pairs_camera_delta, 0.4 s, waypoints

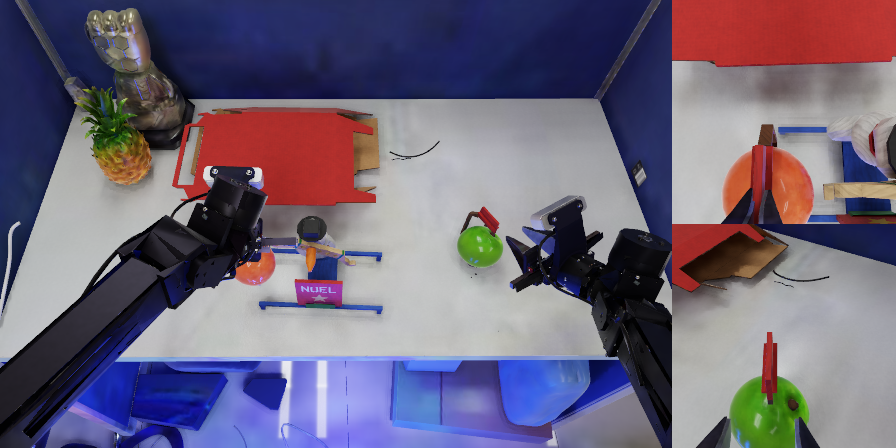R 291 22 800, -46 -44 77, 86 -43 27, 30. L -136 14 752, 3 -12 99, 100 4 -3, 4. Camera 846, 0 -52 -85

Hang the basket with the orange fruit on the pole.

R: position x=+0 y=-1 z=+0 rotation rx=+0.3 ry=-0.1 rz=-0.4 grip=-1 | L: position x=+9 y=-6 z=-2 rotation rx=+1.3 ry=-0.2 rz=-0.7 grip=-4
